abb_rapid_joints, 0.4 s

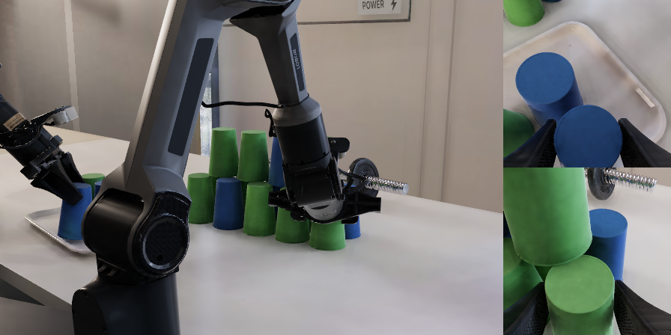R joints -2 116 -38 -40 -52 14, 429 -214 60, 78 45 -44, 50 -87 0, 49. L joints -51 69 -11 -7 -8 0, 176 109 81, 48 -48 -74, -69 -73 3, 45. Camera -298 -728 321, 71 67 -21, 68 -73 0
T_ROB_R: MoveAbsJ [-2.3,116.4,-38.4,-40.0,-51.9,14.5], vmax, fine, tool0;
T_ROB_R: g_MoveTo 49.1;
T_ROB_L: MoveAbsJ [-50.5,68.9,-11.2,-7.0,-8.3,-0.2], vmax, fine, tool0;
T_ROB_L: g_MoveTo 45.4;

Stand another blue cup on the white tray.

T_ROB_R: g_MoveTo 44.7;
T_ROB_L: MoveAbsJ [-49.7,65.2,-13.2,-7.4,-2.6,0.7], vmax, fine, tool0;
T_ROB_L: g_MoveTo 60.4;
